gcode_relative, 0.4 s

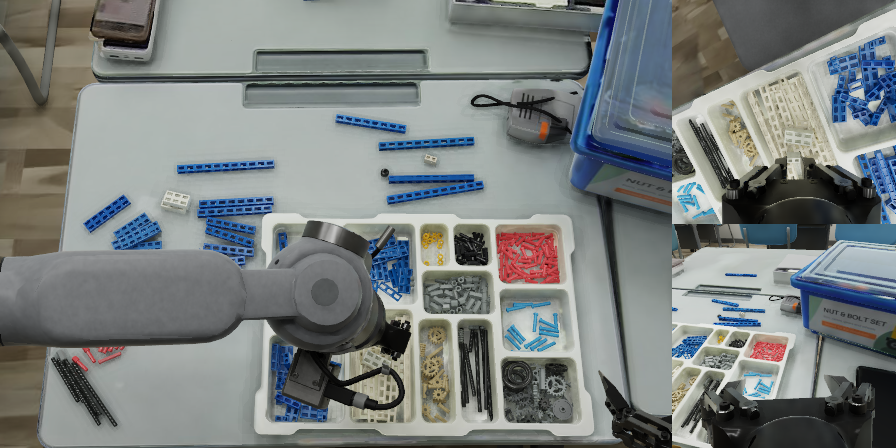R 302 -317 138, 79 22 -56, 26 -97 -2, 88. L 352 -58 36, 9 -25 -96, 38 90 -20, 14. Camera 111 2 997, 38 0 -93, 0 -100 0

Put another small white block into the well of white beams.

T2 G91 G1 X0.3 Y-0.2 Z0.0 A0.0 B0.4 C0.0 S26.2
